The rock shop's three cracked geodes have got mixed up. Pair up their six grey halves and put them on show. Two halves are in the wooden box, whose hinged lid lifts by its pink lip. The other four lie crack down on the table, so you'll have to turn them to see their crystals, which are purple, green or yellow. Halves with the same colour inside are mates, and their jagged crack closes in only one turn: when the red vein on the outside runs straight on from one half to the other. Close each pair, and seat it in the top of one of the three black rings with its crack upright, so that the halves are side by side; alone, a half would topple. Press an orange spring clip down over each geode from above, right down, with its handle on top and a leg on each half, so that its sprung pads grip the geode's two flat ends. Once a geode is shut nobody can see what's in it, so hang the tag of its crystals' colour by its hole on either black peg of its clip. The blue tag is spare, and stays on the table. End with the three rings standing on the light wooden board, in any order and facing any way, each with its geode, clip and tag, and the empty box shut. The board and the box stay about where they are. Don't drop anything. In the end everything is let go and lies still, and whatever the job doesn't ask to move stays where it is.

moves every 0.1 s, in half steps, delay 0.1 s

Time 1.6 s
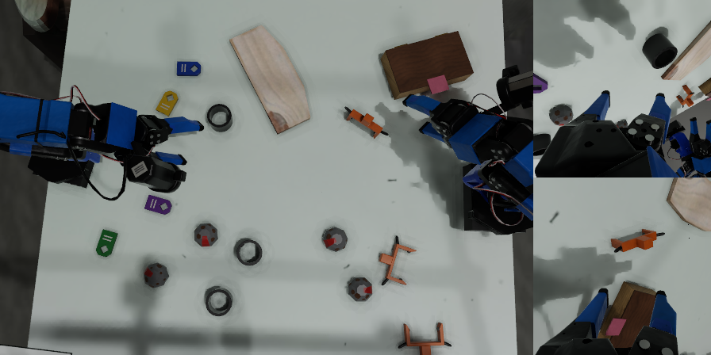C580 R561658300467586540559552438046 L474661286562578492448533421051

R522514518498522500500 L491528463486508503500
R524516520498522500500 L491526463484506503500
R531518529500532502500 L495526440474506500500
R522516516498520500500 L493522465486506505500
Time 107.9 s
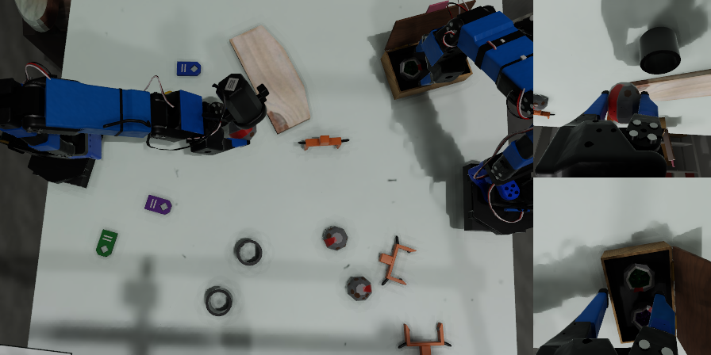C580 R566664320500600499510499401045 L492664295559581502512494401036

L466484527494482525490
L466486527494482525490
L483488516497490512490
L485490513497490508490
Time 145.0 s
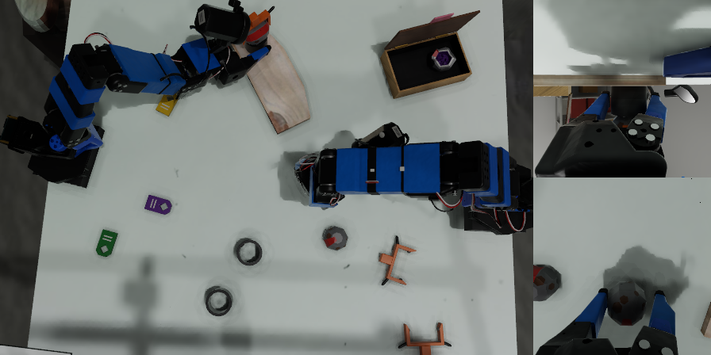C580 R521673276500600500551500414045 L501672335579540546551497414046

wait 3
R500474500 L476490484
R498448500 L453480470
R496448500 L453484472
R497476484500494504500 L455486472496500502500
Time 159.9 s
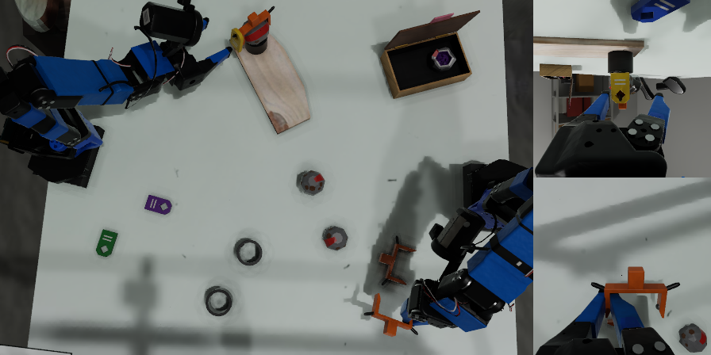C580 R550662228477593471593512465004 L485659327577542548554497416050

L494502497
L500502482498506504500
L503504466496512504500
L507508449497522506500
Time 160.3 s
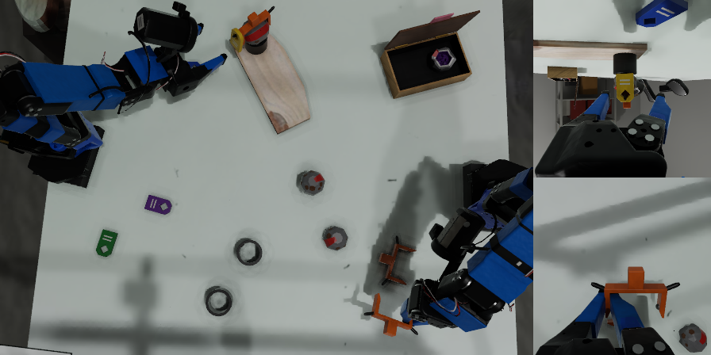C580 R550662228477593471593512465004 L484659324578544544551497414051

L510510435497528508500
L504506455496518504500
L504506455498520504500
L508508437499530506500
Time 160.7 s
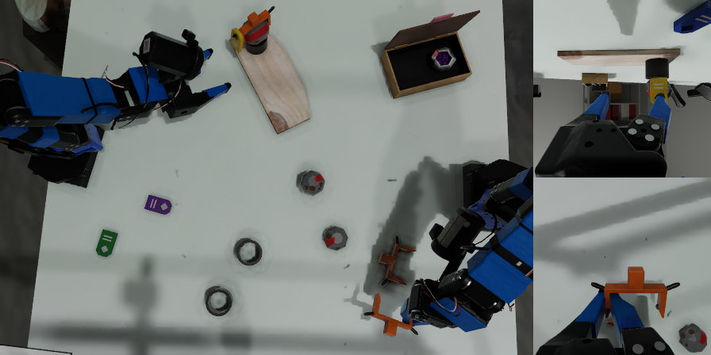C580 R550662228477593471593512465004 L486660313583547530535497407051

L504506457497520506500
L506506459499520506500
L513506439499530506500
L508506455499520506500
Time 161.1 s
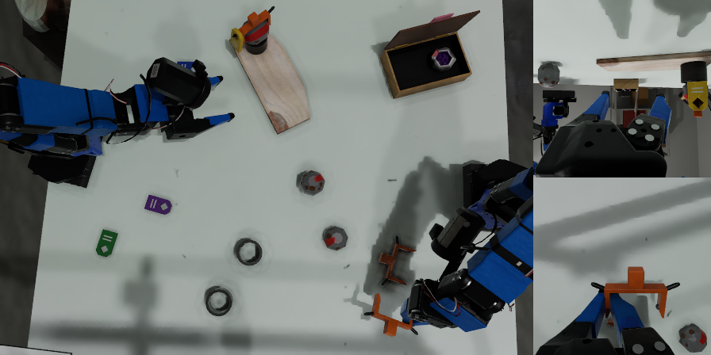C580 R550662228477593471593512465004 L488661302585550514518497402051

L508504457498520504500
L513504439496528504500
L508504457496518504500
L506504459499518506500
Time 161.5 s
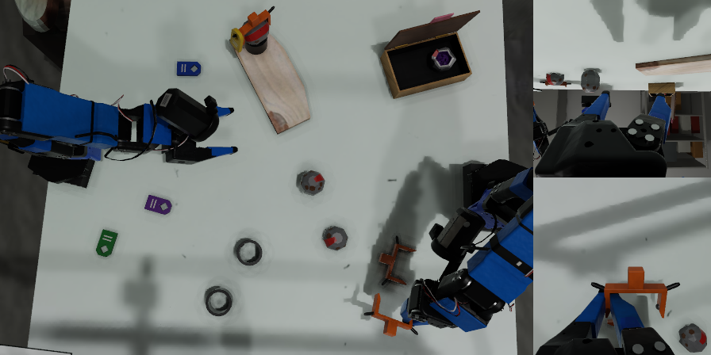C580 R550662228477593471593512465004 L490662291585553498500496400051

L511506441501526508500
L510504455500520504500
L510504455500518504500
L511504445501522506500
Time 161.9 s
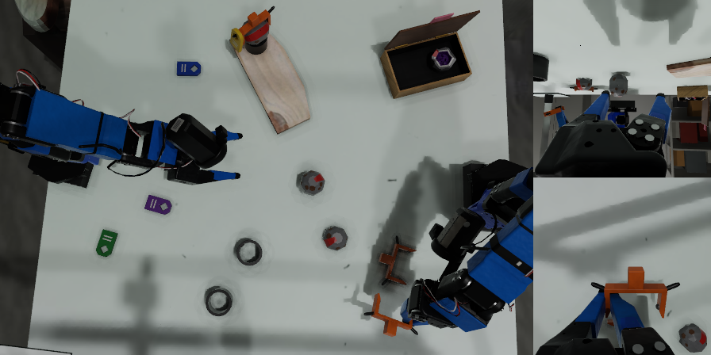C580 R550662228477593471593512465004 L492663280581556485484496401051

L509504449500520504500
L506502473500510502500
L506502477500508502500
L506502473500510504500
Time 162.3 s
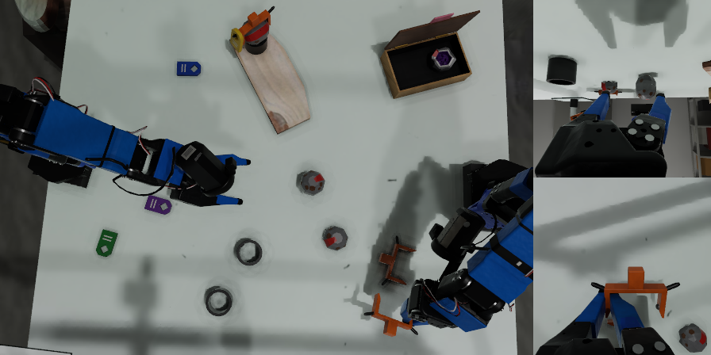C580 R550662228477593471593512465004 L493664272578558475472496404051

L506502475500508504500
L506502479500506502500
L503504484500506502500
L503502486500504502500
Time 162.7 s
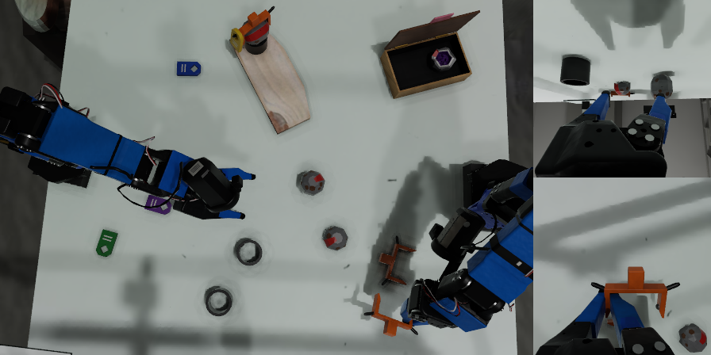C580 R550662228477593471593512465004 L494664267575559470466496406051

L503502486500504504500
L503502486500504502500
L503502488500504502500
L503500492
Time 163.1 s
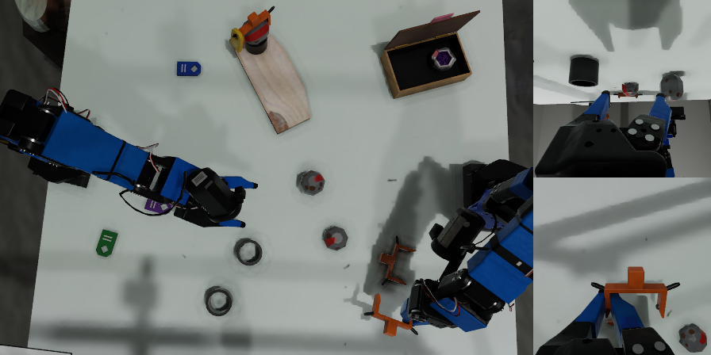C580 R550662228477593471593512465004 L495664264573560468463496407051

hold
hold
hold
hold
hold
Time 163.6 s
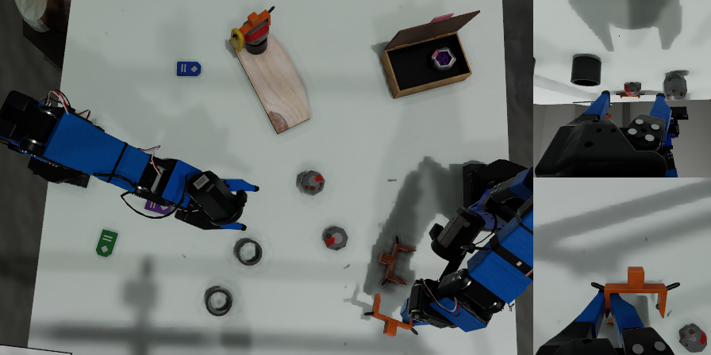C580 R550662228477593471593512465004 L495664263573560467462496408051

hold
L486504477505512510500
L472508452510522517500
L473504450507524515500
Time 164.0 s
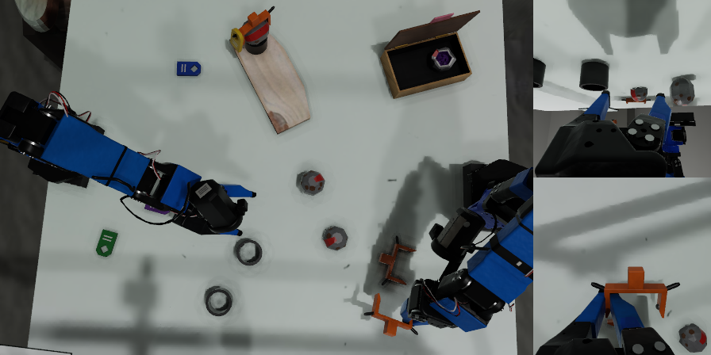C580 R550662228477593471593512465004 L493665259567566465457495410051

L476502456507520513500
L488502475505512508500
L497500494
L508508495
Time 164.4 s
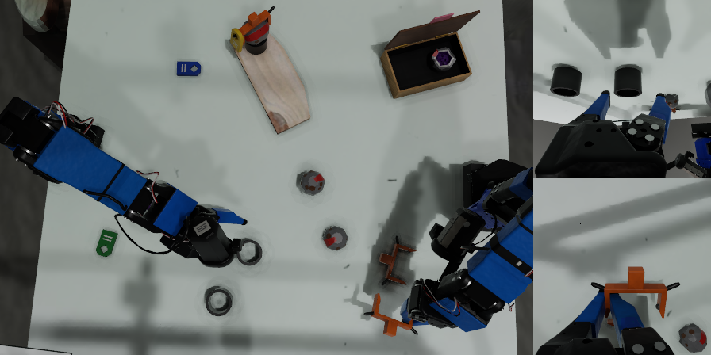C580 R550662228477593471593512465004 L489666252557572460447495415051

L517514490498500498500
L521516488
L523516488
L515510493
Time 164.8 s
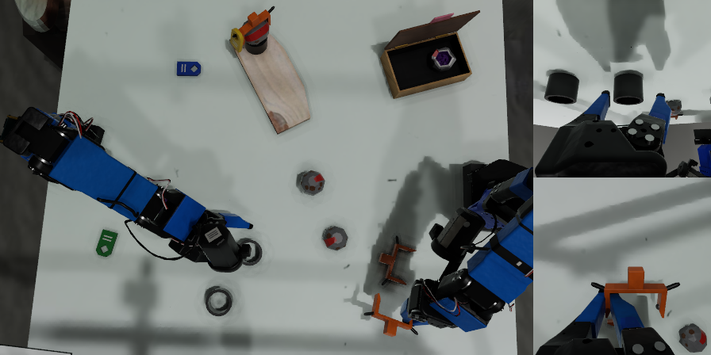C580 R550662228477593471593512465004 L491670250556573461447495415051

L513506493
L513510493
L513512493
L512504495
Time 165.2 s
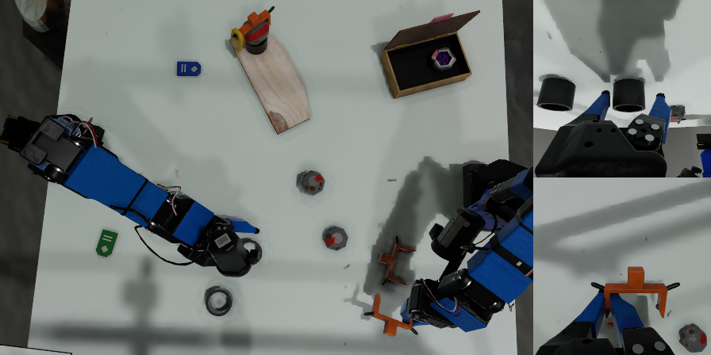C580 R550662228477593471593512465004 L493673249556573461447495415051

L510502495
L512504495
L512506495
L511506493
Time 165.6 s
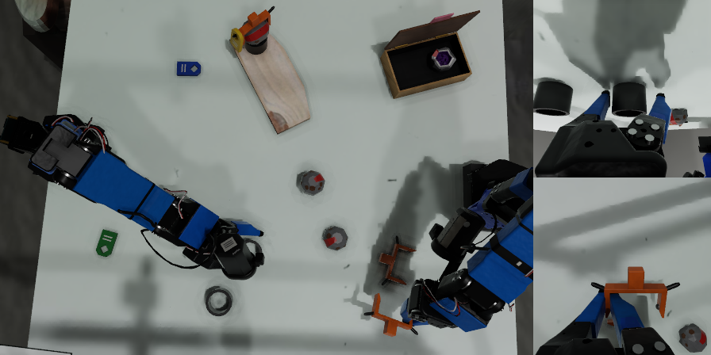C580 R550662228477593471593512465004 L495674248556573461447495415051

L510502495
L506498499
L504496500
L504496500
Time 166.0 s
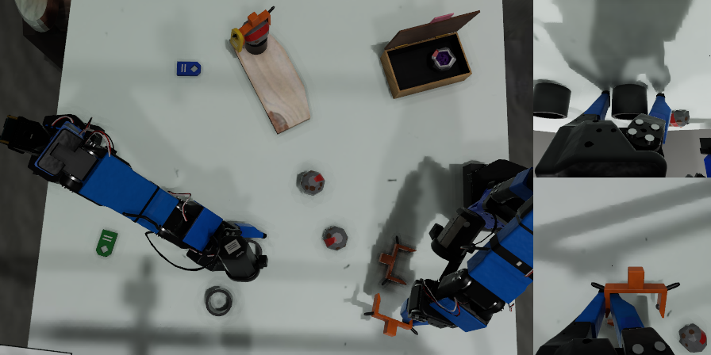C580 R550662228477593471593512465004 L496675247556573461447495415051

L504496500
hold
L504498500
hold
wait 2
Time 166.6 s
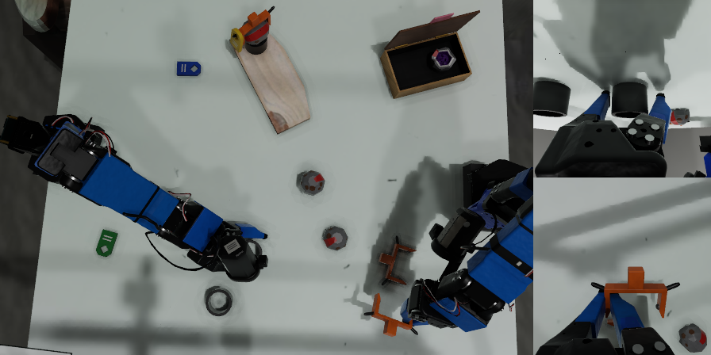C580 R550662228477593471593512465004 L496675247557572460447495415051

hold
L501498506500498500460
L505496510500496500460
L503498510500498500461
L501500510500498500463
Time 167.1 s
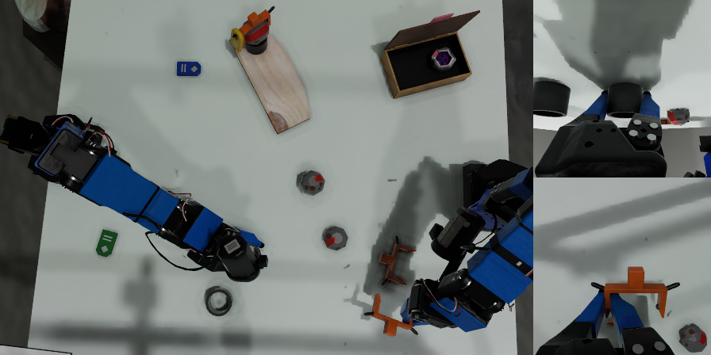C580 R550662228477593471593512465004 L496675247557572460447495415038

L501500506500498500463
L500500504500500500463
hold
hold
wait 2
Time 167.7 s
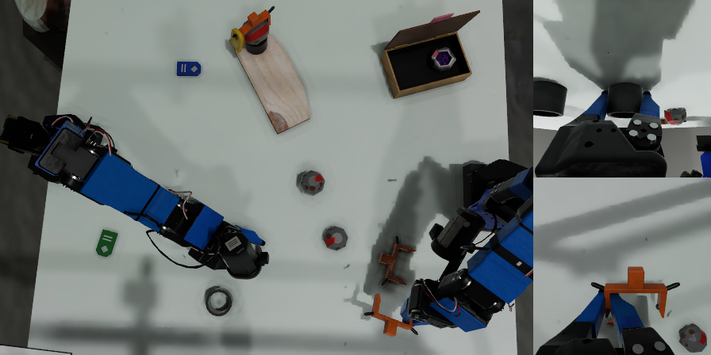C580 R550662228477593471593512465004 L497675248558571461448495415038

hold
hold
L500462500
L502422498
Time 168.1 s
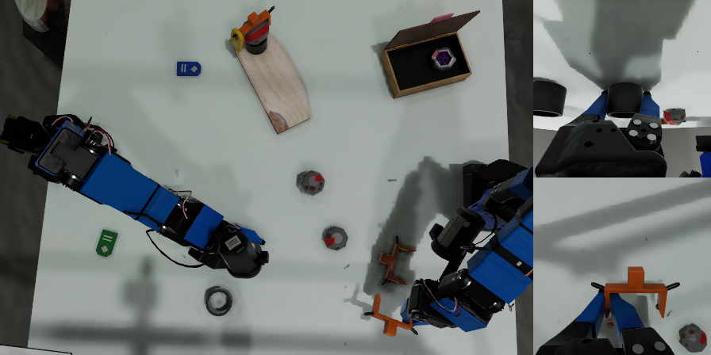C580 R550662228477593471593512465004 L497674248558572461448495415038

L504444498
L502486498
L493502517502496502490
L491504535500490502490
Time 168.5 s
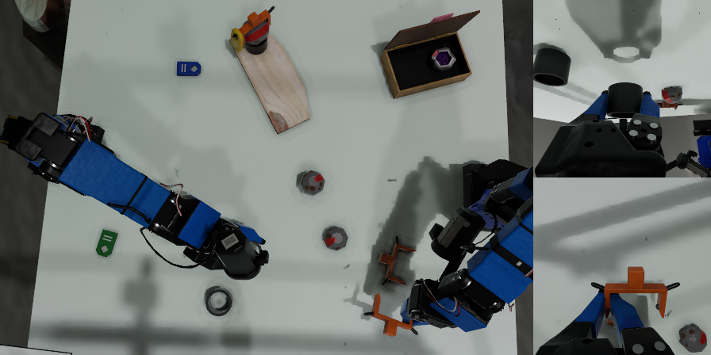C580 R550662228477593471593512465004 L497665249559571461449495414038

L487506553500484502490
L484506564500482500490
L487506553500482500490
L485506554500482500490
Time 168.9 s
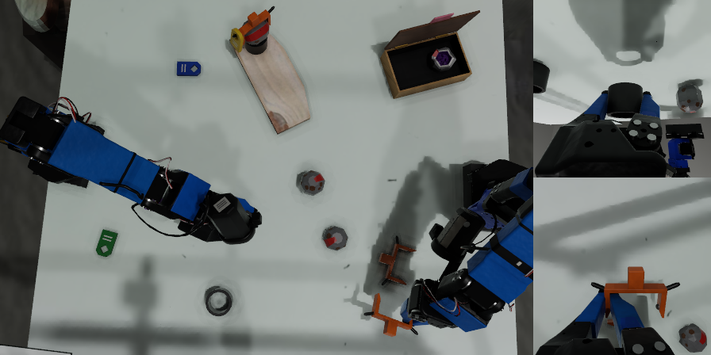C580 R550662228477593471593512465004 L494667260562572469459495409038

L485504562500478498490
L484506566500474500490
L484506564500474500490
L484506566500472500490
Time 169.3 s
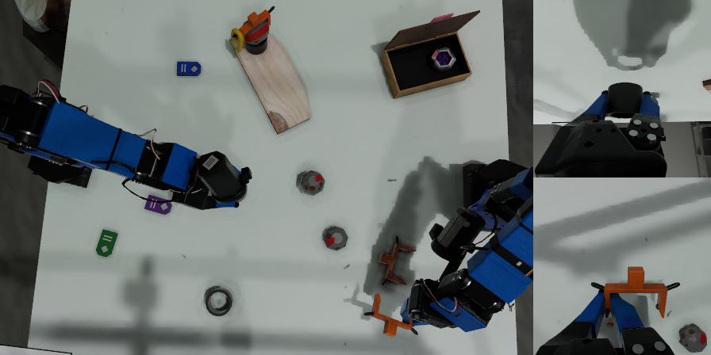C580 R550662228477593471593512465004 L491668274566572480475495403038

L485506554500476500490
L487504553500474498490
L485504560500470500490
L488504549500476500490
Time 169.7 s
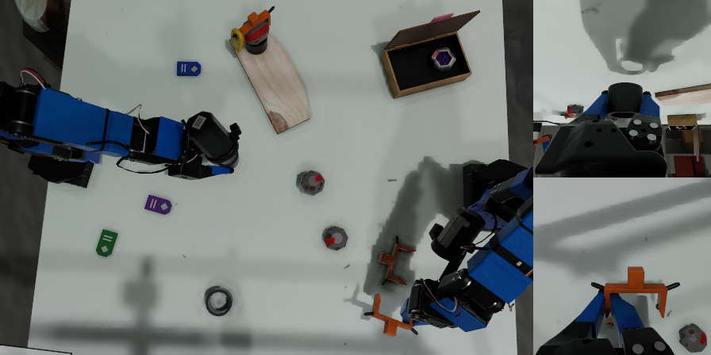C580 R550662228477593471593512465004 L488669287569572494495495400038

L491504539500480500490
L489506535498482500490
L491506531500484500490
L494506523500488502490
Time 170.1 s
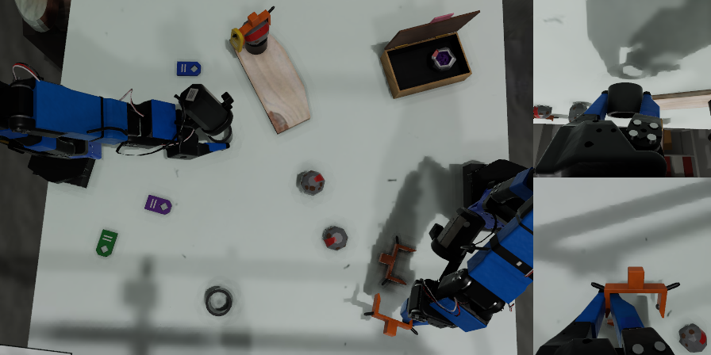C580 R550662228477593471593512465004 L485670295569572504511495401038

L495508516500492502490
L497510512500492500490
L497508506
L500510502
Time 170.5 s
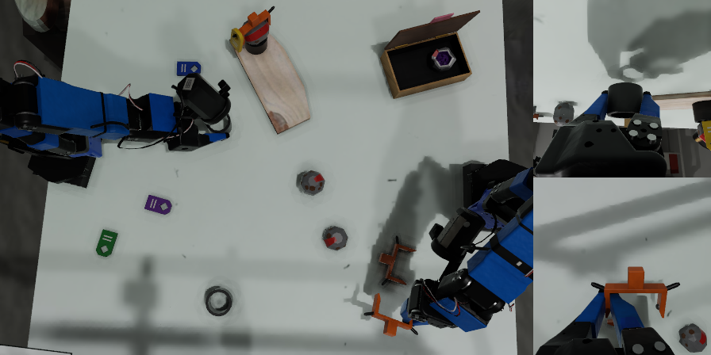C580 R550662228477593471593512465004 L485671299569571508516495401038

L502514502
L504514502500498498490
L504508502
L502506502
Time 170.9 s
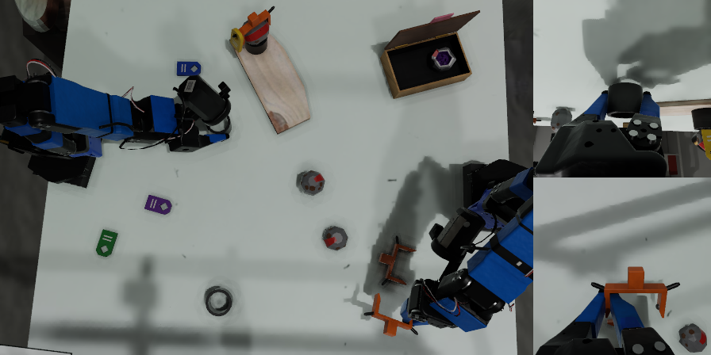C580 R550662228477593471593512465004 L485674299569572509517495402038

L502508500
L502506500
hold
hold
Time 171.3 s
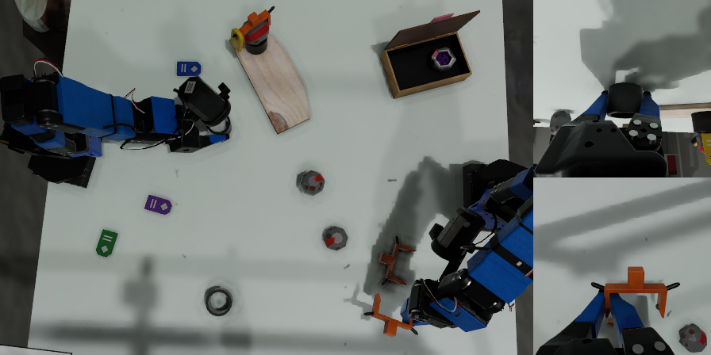C580 R550662228477593471593512465004 L485675299569571509517495402038

hold
hold
L502500500500500500514
L502500500500500500513
L502500500500500500511
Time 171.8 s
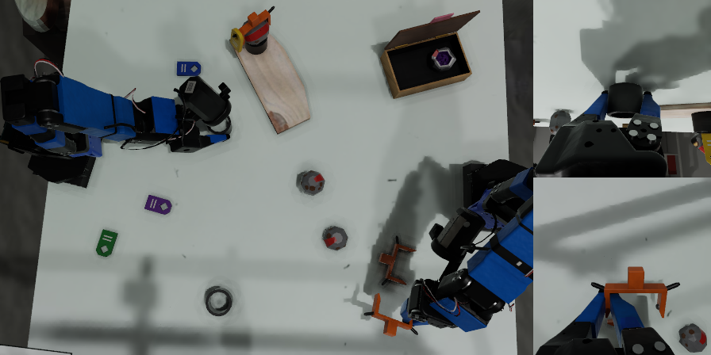C580 R550662228477593471593512465004 L485675299569571509517495402043

hold
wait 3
L501500494500504500500
L503500488500506500500
L501500490
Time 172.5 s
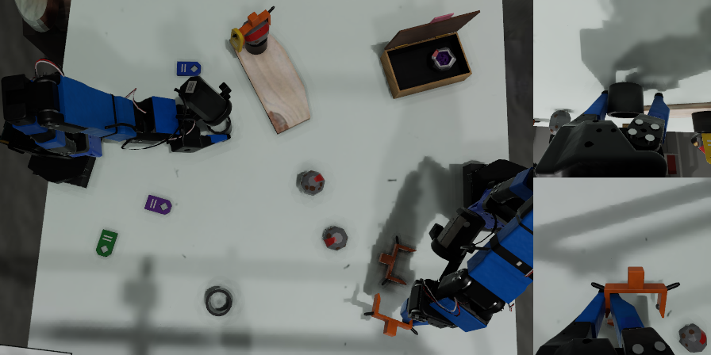C580 R550662228477593471593512465004 L485675299570571509517495402049

L499500494
hold
hold
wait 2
L471474493
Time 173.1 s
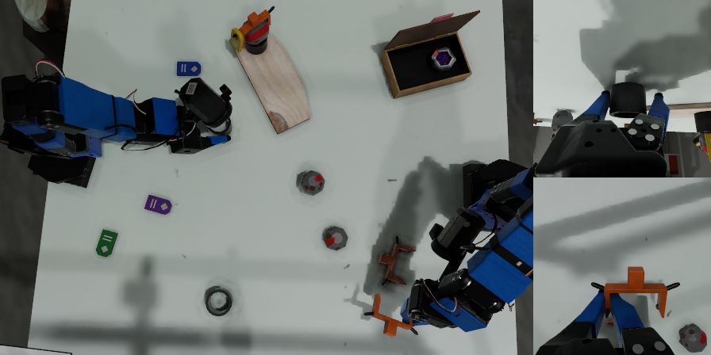C580 R550662228477593471593512465004 L485675299570571508516495401049

L443450489500502504500
L455470494
L478492496
L505498489499506494500
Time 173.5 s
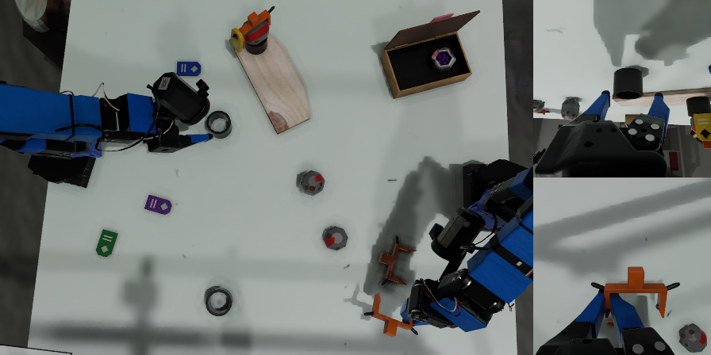C580 R550662228477593471593512465004 L478667297570571508516495401049

L532498481503512484500
L546500472504518478500
L557494467505520469500
L559498465503520468500
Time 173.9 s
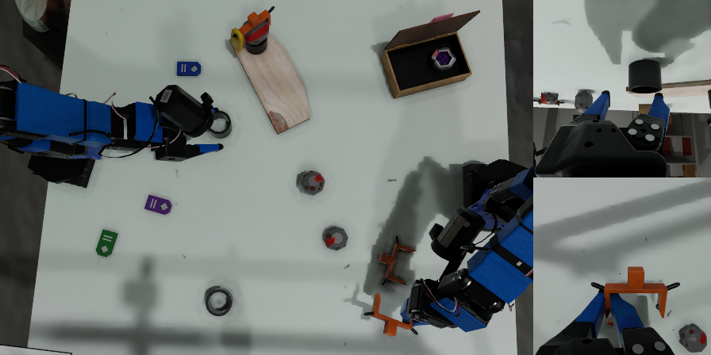C580 R550662228477593471593512465004 L485667293579561501505495400049

L561498464503518466500
L536496479502510480500
L536496479500510480500
L555498467499512470500
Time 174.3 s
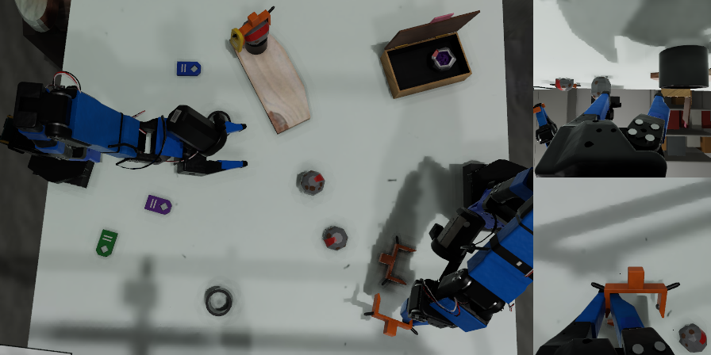C580 R550662228477593471593512465004 L495667287589545493494495400049

L536500477500508480500
L531500483500506482500
L536508479500508478500
L534508477500508480500
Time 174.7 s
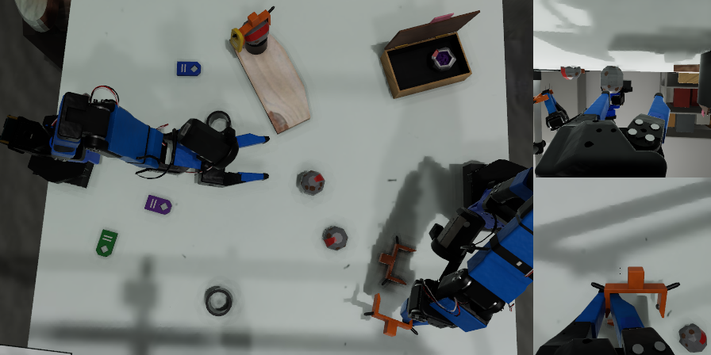C580 R550662228477593471593512465004 L503668282594530487488495401049

L527502484499506484500
L523502488499504486500
L519504488499504490500
L515502489501504490500
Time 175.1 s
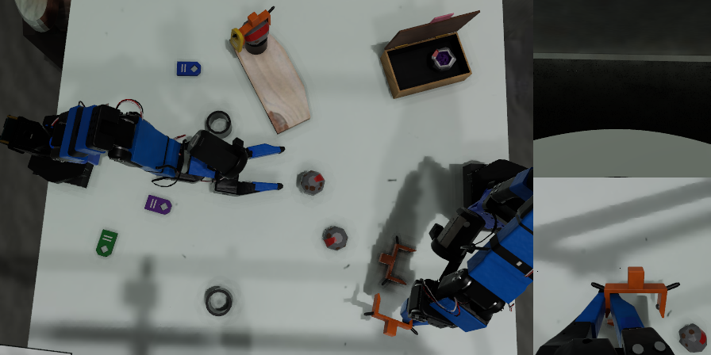C580 R550662228477593471593512465004 L509670278596521483484496401049

L513502491501502490500
L513504493501502492500
L513502493499502492500
L511502493499502492500
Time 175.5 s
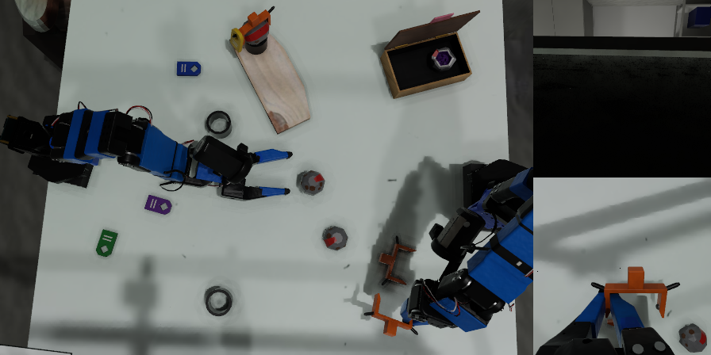C580 R550662228477593471593512465004 L512671277597516482482496402049

L509500493501502492500
L504500498
hold
hold
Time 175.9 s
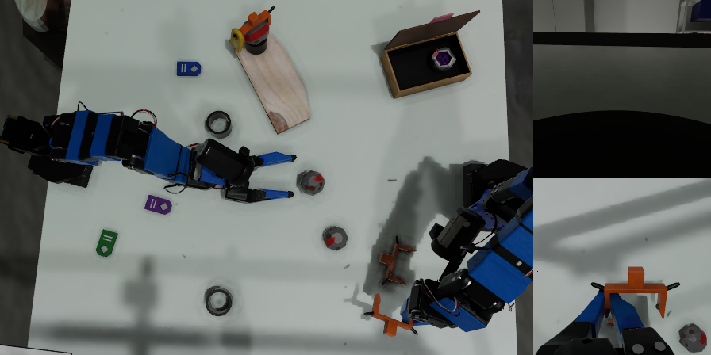C580 R550662228477593471593512465004 L513672276597513481481496402049

hold
L512502499502500500500
L524508496500500502500
L526510500
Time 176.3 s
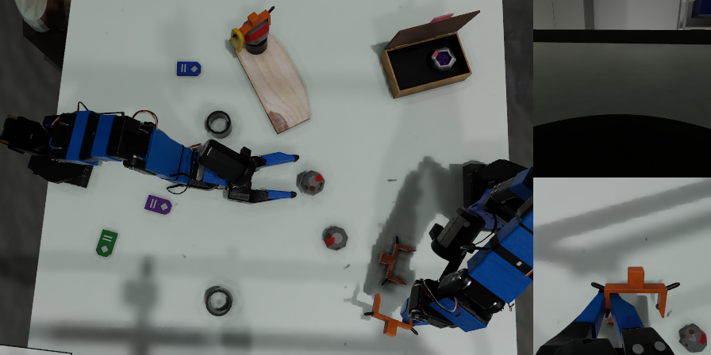C580 R550662228477593471593512465004 L515671275598511481481497402049

L522508504500498502500
L517506507
L509504505
L508506501
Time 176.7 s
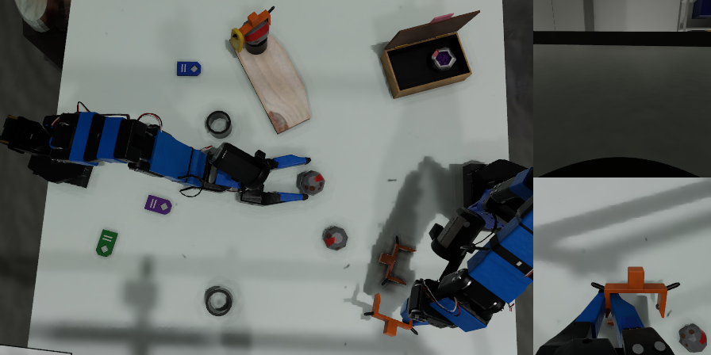C580 R550662228477593471593512465004 L519672275598511481481497402049

L512508501
L514506501
L514506501500500502500
L508506501
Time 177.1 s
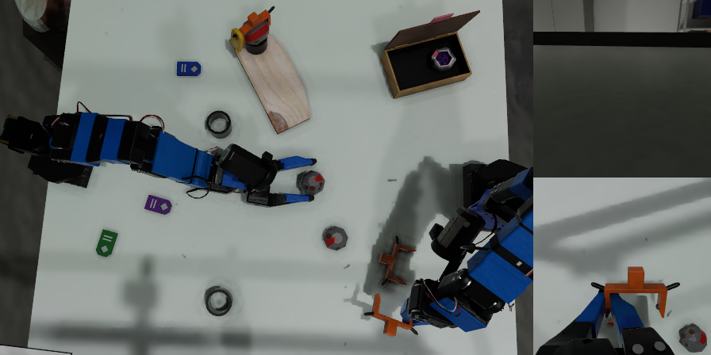C580 R550662228477593471593512465004 L521673274598511481481497402049

L502504504
L500504504
L500504504
L500504504
L500502504
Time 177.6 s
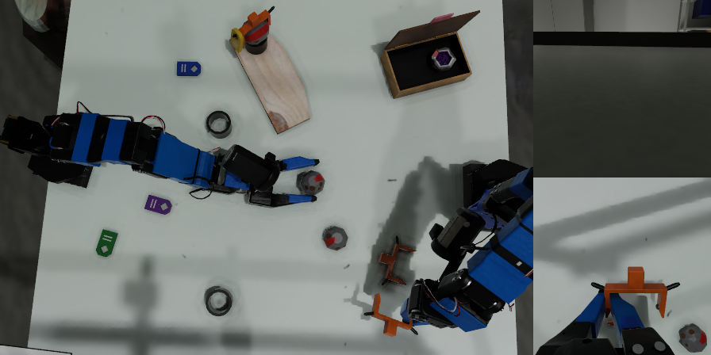C580 R550662228477593471593512465004 L522673274598511481481497402049

L500502504
L500502504
hold
hold
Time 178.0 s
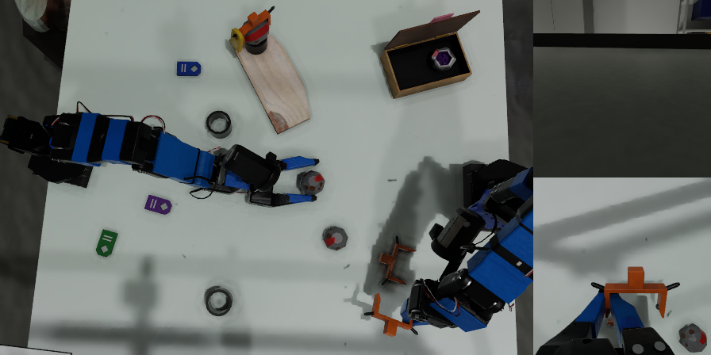C580 R550662228477593471593512465004 L522673274597512481481497402049

L500500502500500502495
L501500506500498500495
L500500504500498500495
L500498502500500500495
L500496500500500498495
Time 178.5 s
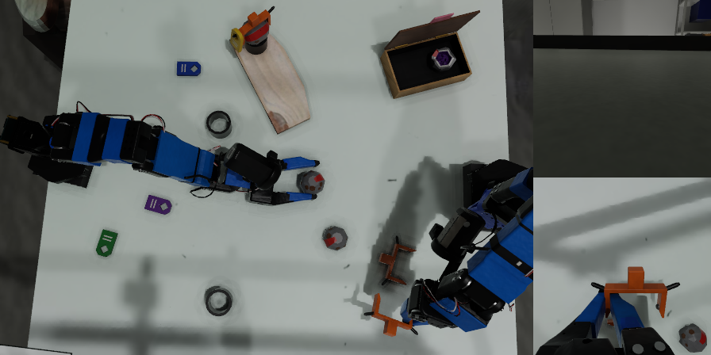C580 R550662228477593471593512465004 L522674275597513482482497402044

L500500500500500500495
L500498500500500500495
L500498500500500500495
L500500500500500500495
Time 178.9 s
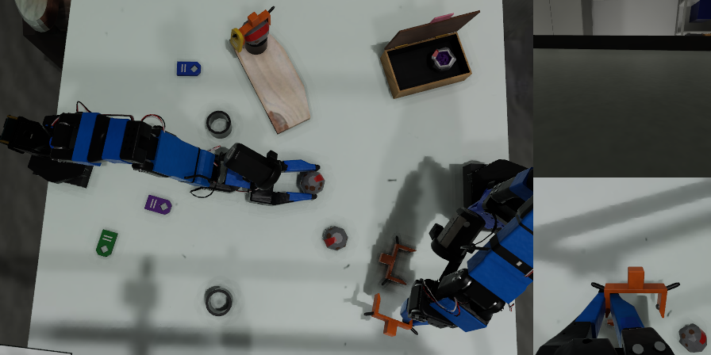C580 R550662228477593471593512465004 L522674275597513482482497402038

L500500500500500500495
L500500500500500500495
L502460500500500498464
L504422500500500496464
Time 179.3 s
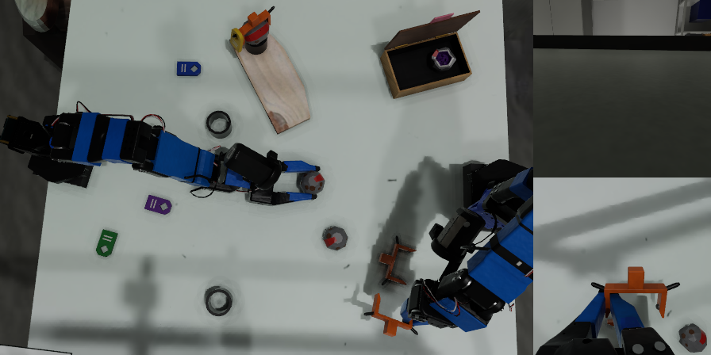C580 R550662228477593471593512465004 L521673275597515482482497402036

L506436499499500492464
L504472498499500494490
L487500509499498512490
L476494520498494522490
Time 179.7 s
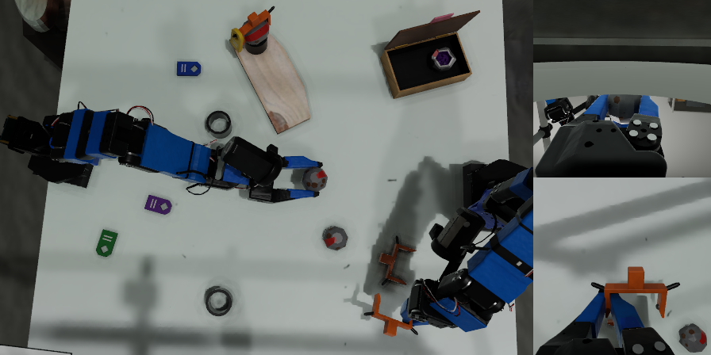C580 R550662228477593471593512465004 L521666275597516482482496402036

L468488527501492528490
L464488527501492532490
L462492528501492534490
L462490528501490532490
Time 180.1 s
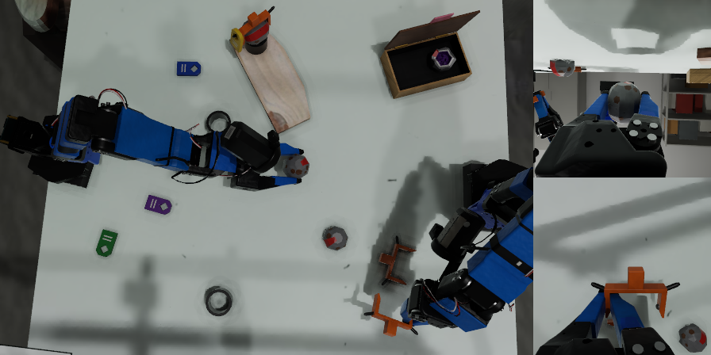C580 R550662228477593471593512465004 L514665281591540488489495401036

L463490529499490532490
L463490529499488532490
L464488529499488532490
L464490527499488532490
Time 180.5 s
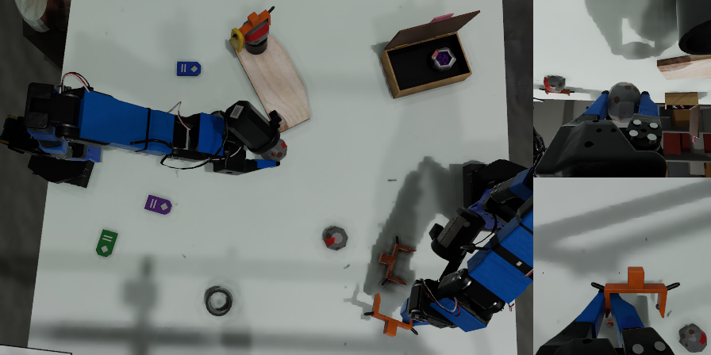C580 R550662228477593471593512465004 L505665287577564495498494400036

L464488527497488530490
L468484527497486528490
L472482527496486526490
L470484527497486528490
